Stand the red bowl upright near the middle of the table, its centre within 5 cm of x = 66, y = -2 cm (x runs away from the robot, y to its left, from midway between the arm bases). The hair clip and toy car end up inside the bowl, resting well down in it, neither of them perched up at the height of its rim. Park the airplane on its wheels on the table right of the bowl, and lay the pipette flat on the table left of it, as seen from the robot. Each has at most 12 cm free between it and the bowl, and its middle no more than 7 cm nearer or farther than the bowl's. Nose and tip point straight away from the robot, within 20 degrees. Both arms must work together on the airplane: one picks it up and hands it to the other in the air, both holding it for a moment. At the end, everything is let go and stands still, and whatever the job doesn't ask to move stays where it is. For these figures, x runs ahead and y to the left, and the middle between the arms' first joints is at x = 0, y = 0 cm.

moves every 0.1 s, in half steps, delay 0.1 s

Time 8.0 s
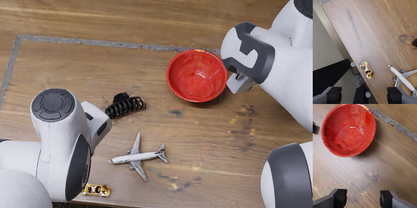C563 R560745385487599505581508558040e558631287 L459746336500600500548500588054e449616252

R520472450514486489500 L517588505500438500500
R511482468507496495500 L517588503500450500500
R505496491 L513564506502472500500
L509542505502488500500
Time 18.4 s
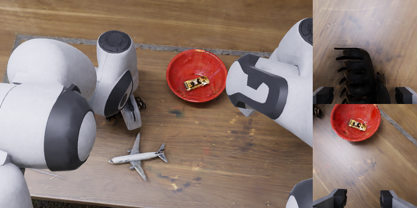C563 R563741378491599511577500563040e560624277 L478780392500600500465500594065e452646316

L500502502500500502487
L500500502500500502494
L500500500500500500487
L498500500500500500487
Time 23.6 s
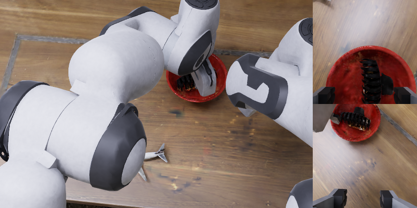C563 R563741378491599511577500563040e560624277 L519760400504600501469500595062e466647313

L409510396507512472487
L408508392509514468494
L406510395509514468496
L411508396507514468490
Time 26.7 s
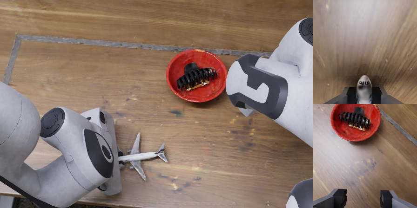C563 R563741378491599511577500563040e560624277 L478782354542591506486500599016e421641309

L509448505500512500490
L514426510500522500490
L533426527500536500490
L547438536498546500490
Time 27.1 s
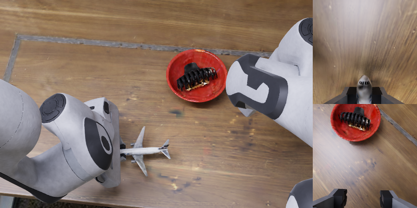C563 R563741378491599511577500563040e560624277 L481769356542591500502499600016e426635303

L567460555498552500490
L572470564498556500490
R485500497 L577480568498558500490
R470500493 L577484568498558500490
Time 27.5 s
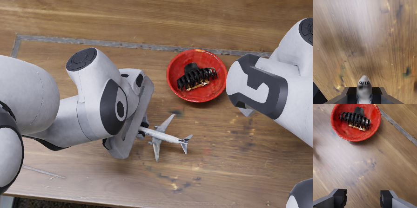C563 R563741378491599511577500563040e560624276 L497761368539590482543499590016e434635305

R428500484 L577484570498554502490
R403498478 L582482573498552502490
R388498473 L575482568498538500490
R396498476 L563486560498526500490
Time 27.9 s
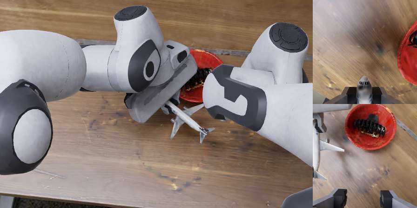C563 R543741374491599510577500564040e557623275 L514757382529591469573500569016e441644315

R430498484 L539492538500514500490
R457498489 L527494526
R489498496 L510498510
hold
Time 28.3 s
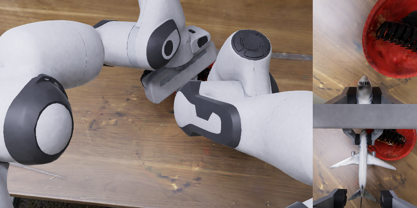C563 R533741372491599510577500563040e555623273 L520756388528590468577500564016e445650320

hold
hold
hold
hold
hold
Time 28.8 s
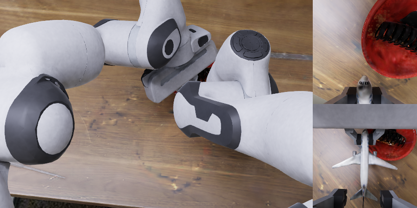C563 R533741372491599511577500563040e554623273 L520756388527591467577500564016e445650320

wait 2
R497514505
R494528509
R487556519
R482574524
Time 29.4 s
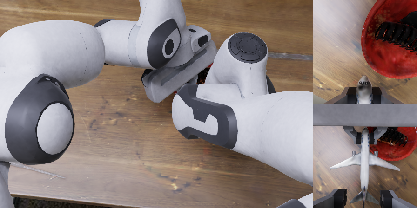C563 R532746373492599511577500563040e553625277 L520756388527591467577500564016e445650320

R485562519
R492540512
R499512506500500502493
R501508504500500500493
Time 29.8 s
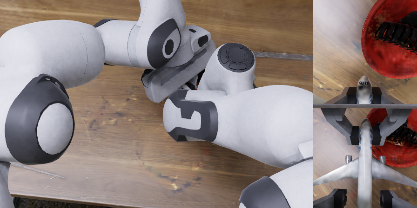C563 R530756375491599511577500563037e549630284 L520756388527591467577500564016e445650320

R498506502500500500486
R496504503500498500486
R498502502500500500493
R498502502500500500490
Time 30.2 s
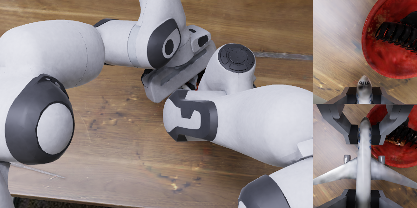C563 R530756375492599511577500563016e549630284 L520756388527591467577500564016e445650320

R498502502500500500494
R498502502500500500490
R500502502498500500494
R500502502498500500494
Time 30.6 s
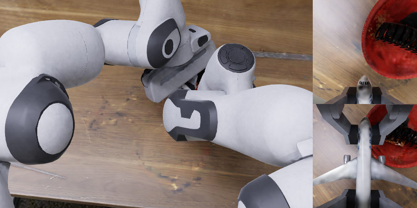C563 R530756375492599511577500563016e549630284 L520756388527591467577500564016e445650320

R500502500500500500494
L502498498500502500527
L502498498500502500527
L500498498500500500522
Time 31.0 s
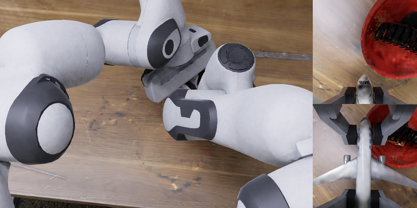C563 R530757375492599511577500564016e548630284 L521756388527591467577500563041e445650320

L494500503
L496502501
hold
hold
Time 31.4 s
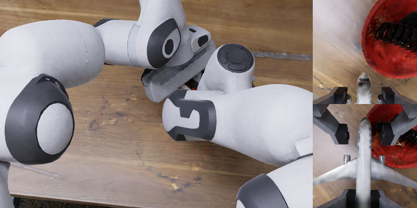C563 R530757375492599511577500563016e548631284 L520756388527591467577500564040e445650320

hold
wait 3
L493490507
L486480515
L465462522
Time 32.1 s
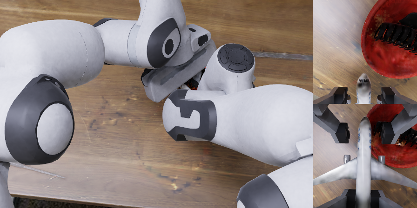C563 R530757375492599511577500563016e549630284 L519754389527591468577499564040e444649319

L450452525
R514502508 L426464509500498502496
R527504514500504500490 L417482490503494504500
R560512530500514500490 L402510460505488505500
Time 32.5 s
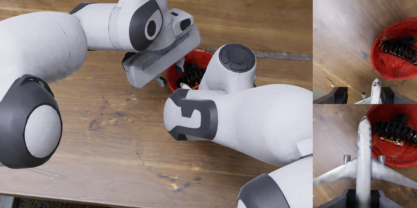C563 R533757376492599511578499562016e549631286 L505747392526591469575500566033e440643314

R579520543498524500490 L391522448509484506500
R601526555500538500490 L384528441512482510500
R606526559500550502490 L386526443512478512500
R605528557500554500490 L389524444513476514500
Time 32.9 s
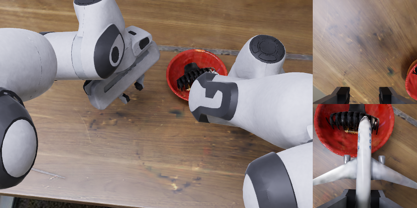C563 R553761386495599513592500538016e553636292 L480752381523595479565500576035e436632302

R603530557500554500490 L387526445513474516500
R586542550498550500490 L387526445513472518500
R570554542498546502490 L389526446513474518500
R542568529500534500490 L389526446511476518500
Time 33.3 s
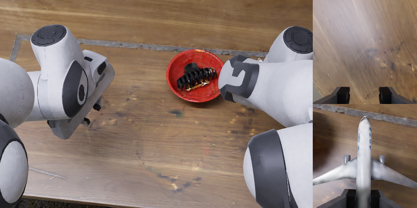C563 R573769395500599513600500501016e554645302 L456757370514599492548500588035e435625292

R522574521502522500490 L385526447509476517500
R504556510502512500490 L385526447507480515500
R499536504 L385526447505482515500
R499514504 L400524453504486511500
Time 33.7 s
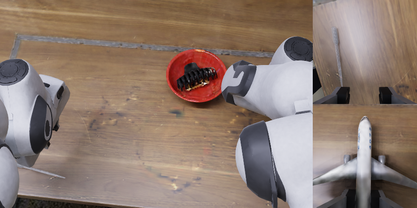C563 R576781397502599514600499490016e554653308 L431762358504600499533500594035e433623286

R498512502 L414520460503492508500
R499510504 L445512473
R499506504 L465508484
R499502504 L491504497
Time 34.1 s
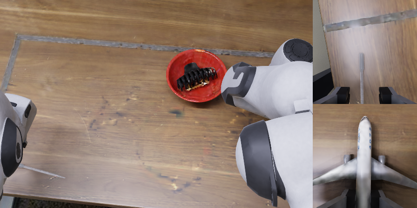C563 R576782398502599514600499490016e555654309 L417765352501600500529500596035e430623285

R498504500
R498504500
R498504500
hold
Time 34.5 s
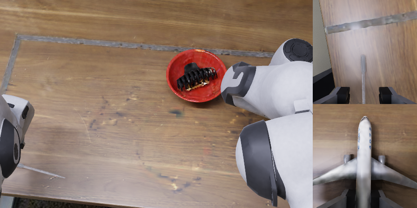C563 R576782398502599514600500490016e555654309 L417765351501600500529500596035e429623285

R500502502500500500523
R498500500500500500523
R500500500500500500521
hold
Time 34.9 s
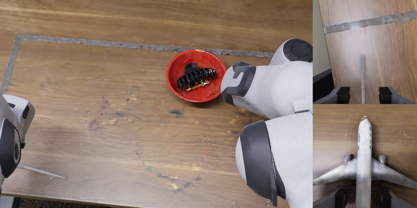C563 R576782398502599514600500490040e555654309 L417765352501600500530500595035e429623286

hold
hold
hold
R500488498 L496508501500498502500
R499478496 L492518499
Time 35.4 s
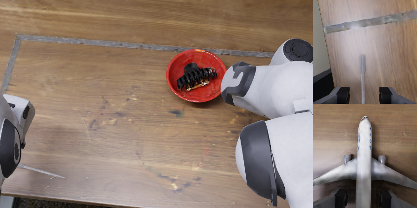C563 R576782398502599514600500490037e555653308 L417766352500600500529500596035e428624287

R498448490 L482542501500498500500
R499426484 L474560501500496500500
R496406468 L478566502
R496402454 L488558502
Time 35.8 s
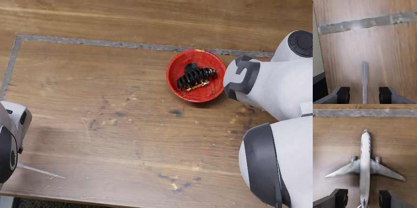C563 R576768396501599515600500490037e555645301 L413777351500600500527500596035e425629294

R496420444498500498540 L496536503
R494434442498500498540 L494524503
R498464456498500498526 L496512501500498500494
R499478470498500498505 L500510500500498500494
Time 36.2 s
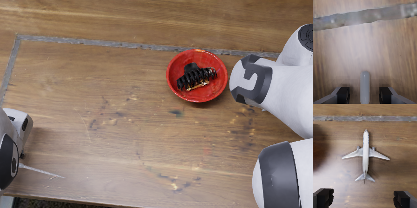C563 R575753385501599514600500491079e555633290 L412783352500600500527500596033e422634301

R500494488 L500504500500500500489
R499498494 L498500500500500500489
L498498500500500500489
L498498500500500500494
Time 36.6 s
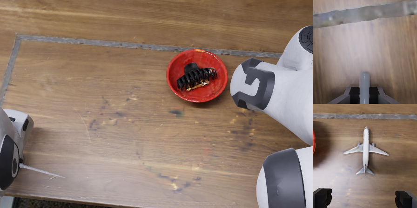C563 R574753384501599513600500491078e556631288 L412784352500600500527500596012e422635302

L498498500500500500493
L498498498500500500494
L498500498500500500495
L500500498500500500495
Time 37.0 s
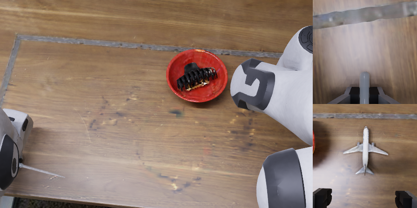C563 R575753384502599513600500491078e556631288 L412784352500600500527500596010e422635302

L500500500500500500504
L502484502
L502470502500498500500
L527458514500480500500
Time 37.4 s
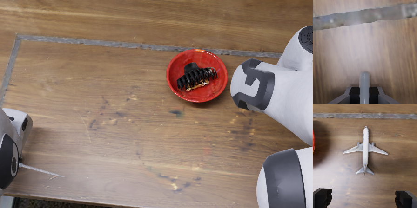C563 R575753384502599513600499491078e556631288 L412781352500600500526500597010e424633300

L547460526500464500500
L584476548500456500500
L597488558498448500500
L596500560498438500500
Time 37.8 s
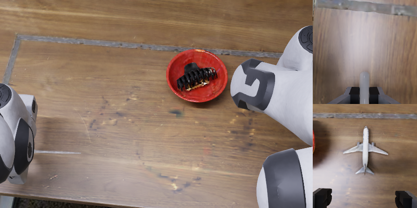C563 R575752384502599513600499491078e556631288 L427774361500600500493500600010e433630298

L587504558498432500500
L581504555500430502500
L583502555500430502500
L585502554500428500500
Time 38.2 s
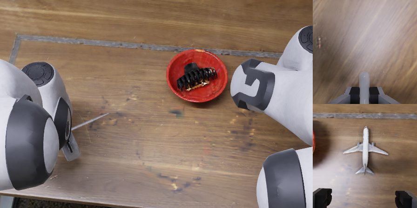C563 R575752384502599513600499491078e556631288 L446774372500600501444500583010e445633303

L583504555498428500500
L583504557498430502500
L592504559498432502500
L594506561500442502500
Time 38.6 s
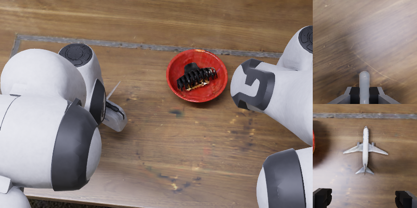C563 R575752384502599513600499491078e556631288 L465774383500600500409500542010e457638307

L590512561500452500500
L567524549498462500500
L549536536498468502500
L518538519500480502500
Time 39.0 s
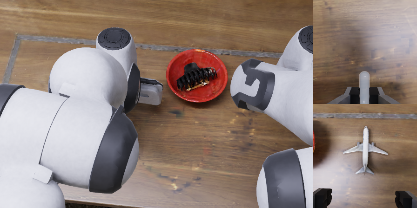C563 R575752384502599513600499491078e556631288 L480779393500600499401500512010e467645311

L505532507
L496520501
L496512503
L502506502
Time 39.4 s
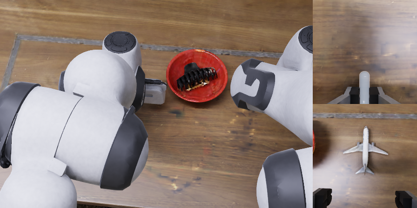C563 R575752384502599513600499491078e556631288 L481783394500600500400500509010e470649314

L500504502
L500504502
L500504502
L500504502
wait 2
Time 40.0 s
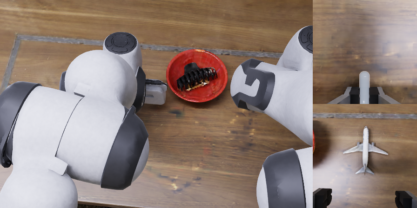C563 R575752384502599513600499491078e556631288 L481783394500600500400500510010e470650314

hold
L500500500500500500520
L500500500500500500520
L500488500500500500514
L500478500
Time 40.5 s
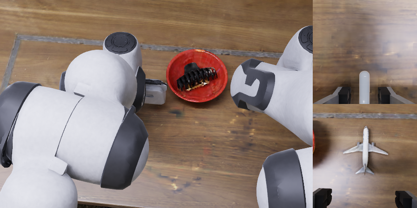C563 R575752384502599513600499491078e556631288 L481783394500600500400500509032e469648313

L499446496
L496424490
L496402476
L493398463
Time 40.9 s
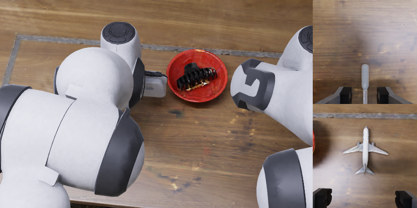C563 R575752384502599513600499491078e556631288 L481769393501600500400501510029e467641306

L493414450498500502540
L493430446498500502540
L495460460500500502534
L496474474500500502512
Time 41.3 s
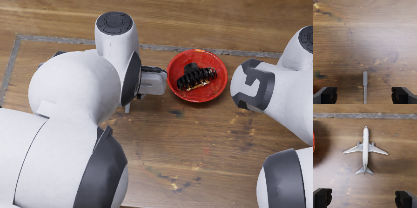C563 R575752384502599513600499491078e556631288 L480754384500600500400500510074e463630296

L496490489
L497498494
hold
hold
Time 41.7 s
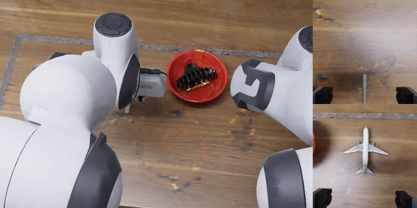C563 R575752384502599513600499491078e556631288 L480753383500600500400500510076e462629293

hold
hold
hold
hold
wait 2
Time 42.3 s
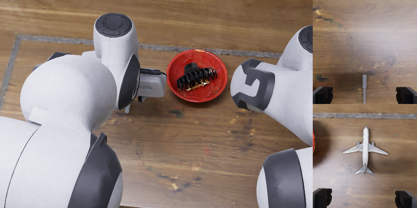C563 R575752384502599513600499491078e556631288 L480753383500600500400500510076e462628293

hold
hold
hold
hold
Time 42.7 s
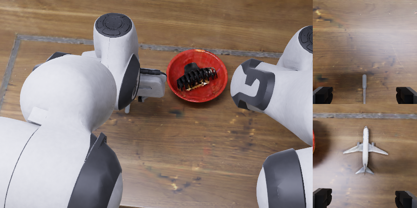C563 R575752384502599513600499491078e556631288 L480753383500600500400500510076e462628293

hold
hold
hold
hold
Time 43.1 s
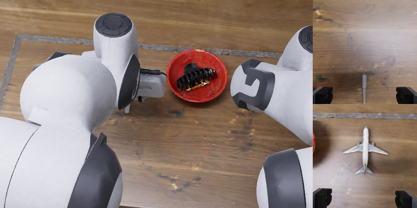C563 R575752384502599513600499491078e556631288 L480753383500600500400500510076e462628293

done
